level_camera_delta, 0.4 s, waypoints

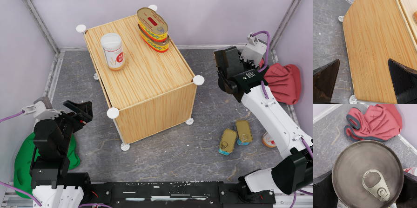R 298 684 515, 62 41 67, 74 -5 -67, 73. L -290 707 395, -4 20 98, 82 -56 14, 84. Camera 961, -3 86 50, 100 3 0

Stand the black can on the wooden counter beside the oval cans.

R380419543499432506481 L500500500500500500500
